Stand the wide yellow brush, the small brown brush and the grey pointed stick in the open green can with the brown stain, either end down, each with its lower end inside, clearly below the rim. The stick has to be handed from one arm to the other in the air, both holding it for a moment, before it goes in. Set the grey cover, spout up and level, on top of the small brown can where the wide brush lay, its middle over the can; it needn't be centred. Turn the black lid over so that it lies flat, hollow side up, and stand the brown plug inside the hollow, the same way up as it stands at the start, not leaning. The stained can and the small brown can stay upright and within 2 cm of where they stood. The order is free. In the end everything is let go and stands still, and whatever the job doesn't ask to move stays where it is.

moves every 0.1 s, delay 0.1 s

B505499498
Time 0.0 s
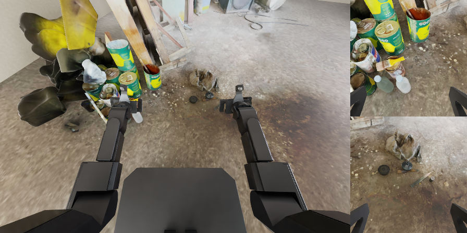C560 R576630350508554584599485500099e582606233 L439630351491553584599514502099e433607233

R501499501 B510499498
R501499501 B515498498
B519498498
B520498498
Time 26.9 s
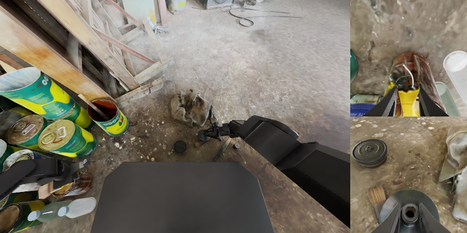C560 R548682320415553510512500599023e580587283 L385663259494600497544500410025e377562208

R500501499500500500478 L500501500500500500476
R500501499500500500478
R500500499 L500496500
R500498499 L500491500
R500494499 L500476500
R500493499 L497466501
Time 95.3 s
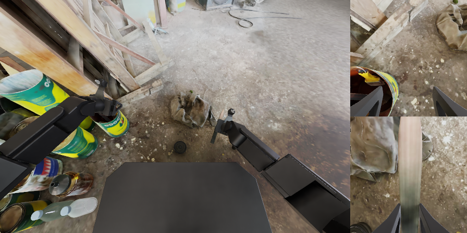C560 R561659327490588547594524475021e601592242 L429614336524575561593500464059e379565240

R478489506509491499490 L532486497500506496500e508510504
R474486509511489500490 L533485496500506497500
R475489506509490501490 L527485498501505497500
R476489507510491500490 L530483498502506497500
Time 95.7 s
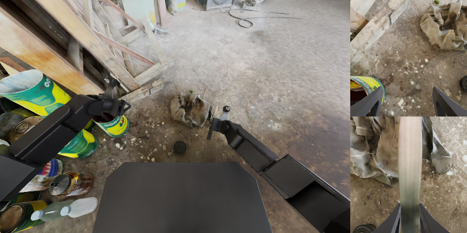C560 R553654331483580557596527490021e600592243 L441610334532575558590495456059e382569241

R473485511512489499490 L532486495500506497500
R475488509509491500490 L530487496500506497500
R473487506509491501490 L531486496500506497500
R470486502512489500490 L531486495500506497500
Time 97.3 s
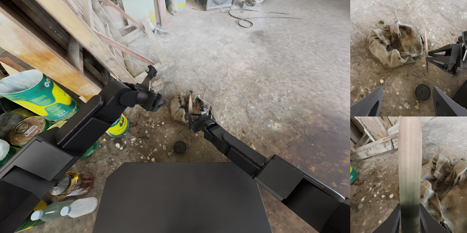C560 R517634333448537577585515550021e596594247 L485595327557570543572484432059e399580259

R472488494509491500490 L517498500
R473490494509491500490 L512503505
R470488493511489500490 L507510507500500500500
R474492494508492500490 L507509506
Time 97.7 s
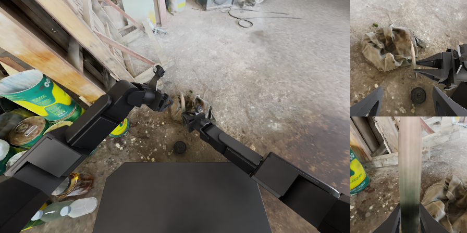C560 R507628332438526574578508562021e595594249 L491595328559569542570483430059e403582261

R479494495507494499490e491503504 L506510507
R480496493506493499490 L507511509
R485498495503495500490 L506510506
R491500497502497499490 L505509505
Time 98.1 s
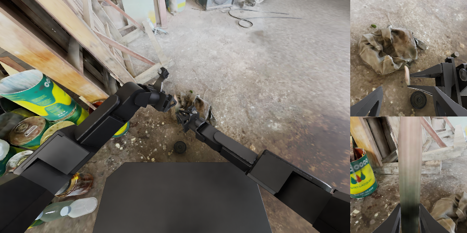C560 R500623331432518571572502569021e592594252 L495599330559569541569482430059e406583263

R495502497 L504508506
R495504496 L506509507
R495503496 L504506505
R495503496 L502505504
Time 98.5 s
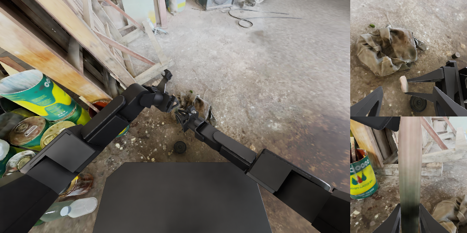C560 R500623331432518571572501569021e592594252 L497602331559569541569482430059e408584264

R495502496 L502505504
R495502496 L503506504
R495502496 L503505504
R495502496 L502504504
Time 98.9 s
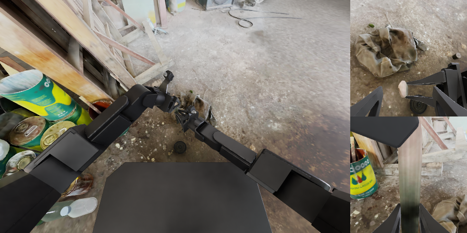C560 R500623331432518571572501569021e592594252 L498604332559569541569482430059e410585264

R495502496 L502503504
R496502497 L501502503
R498501498 L499501502
L498500502
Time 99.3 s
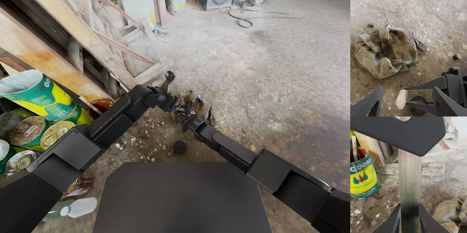C560 R498624331431518570571500570021e592594253 L499605333559569541570482430059e411585265

L498500502
L498500502
L498500502
L498500501
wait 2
L499500501500500500460
L499500501500500500460
L499500501500500500460
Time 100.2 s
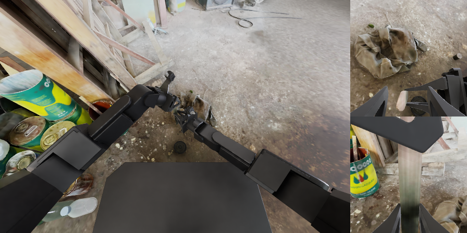C560 R498624330431518570571500570021e592594253 L499605333559569541569482430036e411585265

L499500501500500500475
L500499498500501500492
L501499497
L501499497
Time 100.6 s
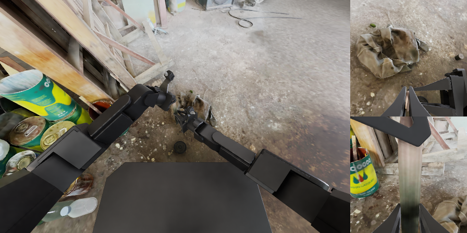C560 R498624330431518570571500570021e592594253 L499605334558570542570483431003e411585265

L500500497
L501499497
L500500497
L500499497
L500500497
L500499498
L500500498
L500500497
L500500498
R500500500501500500529 L500499498
R500500500501500500529 L500500498
R500500500500500500525 L500500498
R501500501499501500506
hold
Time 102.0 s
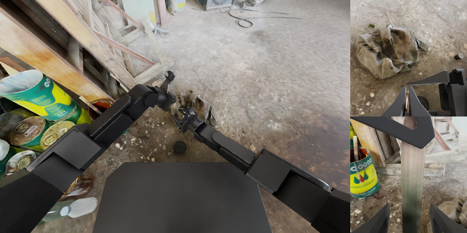C560 R498624330430518570571499571048e592594253 L499605334559570542570483430003e411585265

hold
R501499502
R505498498 L497500501
R508497494 L495500503
R519495486501500500500 L484499507500498501498
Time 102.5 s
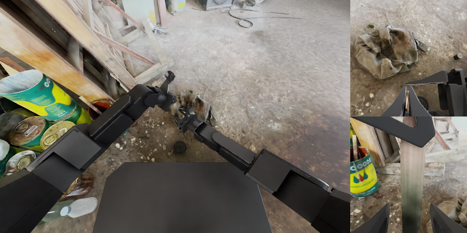C560 R498623330431517570571499571049e593594251 L500605334560569541569482429003e410584265

R528495478501499500500 L473498511500496502498
R533499482503497498540 L459495510501493503498
R529498492506495498540 L454491507501491503498
R523496498507495498537 L457490501501491502498
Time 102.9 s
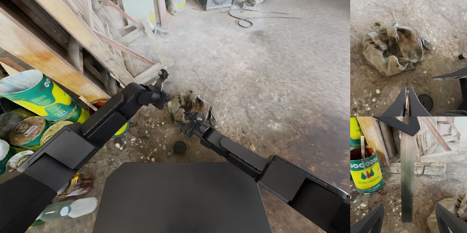C560 R504622323427515567568498574072e599592248 L491604337556570544573484433003e406582264

R522499502508494496517 L461491495501492502498
R522500506509493496507 L461494492500493503498
R522500510509493495500 L459492493500492503498
R520504509505496495500 L469494496500494502498
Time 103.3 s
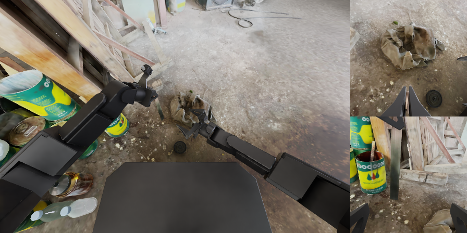C560 R508619322420507560559489580099e604588249 L476599337549570551580487441003e398579258

R520505507506495496500 L470495494500495502498
R518503505508493496500 L465494494500493502498
R523505509509493494500 L457492494500491503498
R522503509506496495500 L469495495500494502498
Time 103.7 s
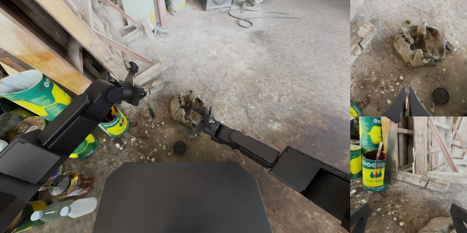C560 R511619322415503552550480584099e607584253 L464596336543571556585490448003e392575253

R521504509505496496500 L471495495500495502498
R519502506508494497500 L465494494500493502498
R523504509509494495500 L456492494501491503498
R521504509506496495500 L469494495500494503498
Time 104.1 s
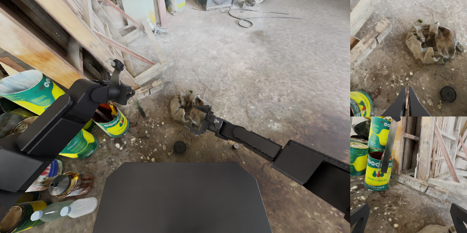C560 R515619324409499542541469586099e609581258 L451592335535571561590492457003e385571247

R521504507506496495500 L471495494500495503498
R520502503508493496500 L467492495501494502498e488490481
R523503505508493495500 L456491494500492503498e485485477
R522503507506497495500 L469494495500494502498
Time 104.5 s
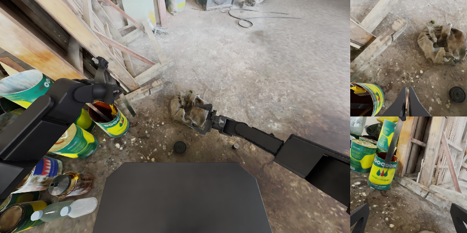C560 R519619324405497533531459586099e610578261 L439589335529570565593494464003e381567241

R521502505506496496500 L469496495500494503498
R520501499508493497500 L465498495500493503498
R524502502509494496500 L456497494500491503498
R521502504506497496500 L468499496500493503498
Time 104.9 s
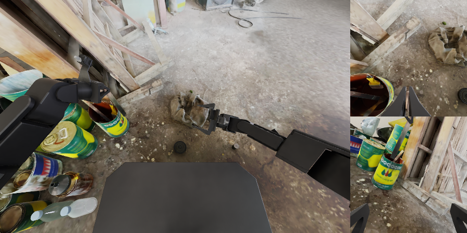C560 R523618323403495523522449584099e611575264 L428587334522570568596497472003e377563236

R520502503505496496500 L468503496499494503498
R520500500508493496500 L463505497500493503498
R524501502509494495500 L451508496499490504498
R521501504506497496500 L464506497499493503498
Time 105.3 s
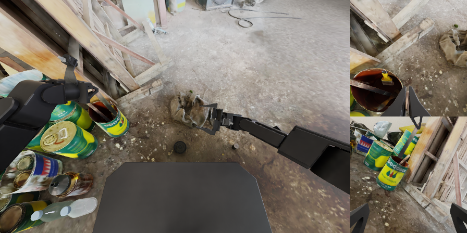C560 R526618321401496514514442581099e612573266 L418587333516569571598499478003e374559231

R519502503505497496500 L470506497498494502498
R517501501506496497500 L471505497499494502498
R518500503506497497500 L469506496499494503498
R518501503505498496500 L473506496499495502498
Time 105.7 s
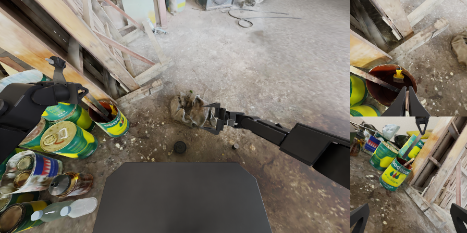C560 R529618320400496506506435576099e613571268 L407588333509569572599502486003e373556228

R517500503504498497500 L478505497499496502498
R515500503503499497500 L480504497498496502498
R513501505502500497500 L486503497498497502498
R513500503 L487502497
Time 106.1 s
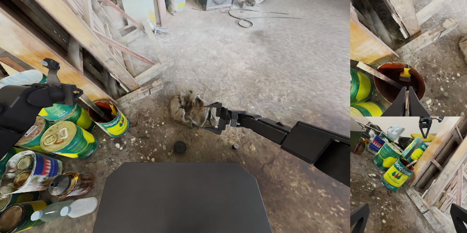C560 R530618320400497502503433574099e613570268 L403589333506569572599502490003e372555226

R513500504502500498500 L486502497499498501498
R514500503503499498500 L484503497499497502498
R514501504503500497500 L483503497499497502498
R513500503502500497500 L485503497499497502498
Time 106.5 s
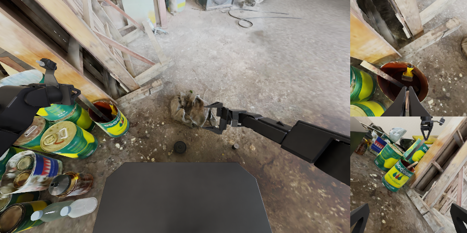C560 R531618320400498500502431572099e613570269 L401589333505569572600502491003e372554225

R512500503 L486502496499498502498
R512500503 L491502497
R511500504 L492502497
R511500503 L493502497
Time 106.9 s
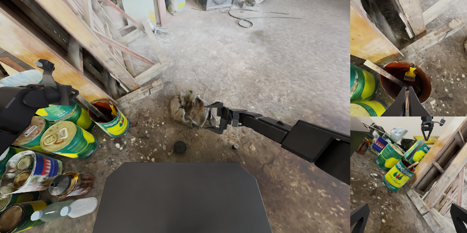C560 R532618320400498499501431572099e614569269 L399590333504569573600503492003e371554225

R511500503 L493501497
R511500503 L493501497
R511500503 L493501497
R511500503 L493501497
R509500503 L493501497
R504500502 L495501498
